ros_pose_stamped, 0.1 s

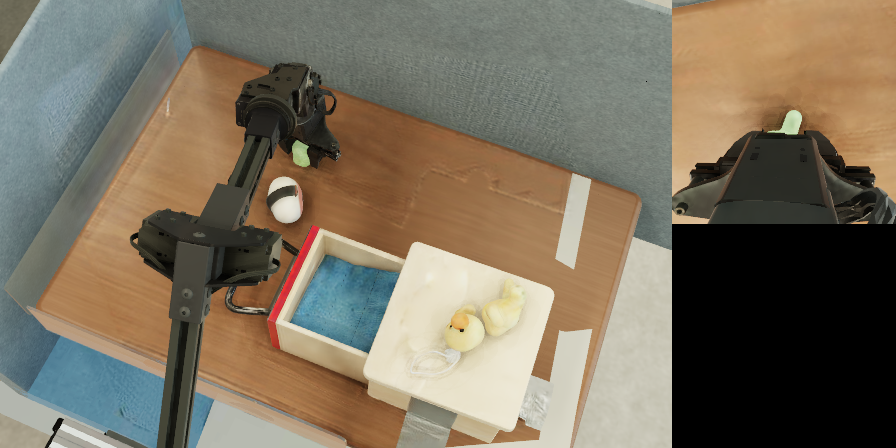R 452 109 21, 8 1 -100, -8 -100 -1, 29. Camera 7 -155 871, 40 20 -90, 45 -89 0
pose: {position: {x: 0.4525, y: 0.1089, z: 0.0215}, orientation: {x: -0.998, y: 0.042, z: -0.038, w: 0.006}}
gripper: {position: 0.0293}

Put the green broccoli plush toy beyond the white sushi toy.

pose: {position: {x: 0.4537, y: 0.1063, z: 0.0182}, orientation: {x: -0.998, y: 0.043, z: -0.047, w: 0.011}}
gripper: {position: 0.0000}
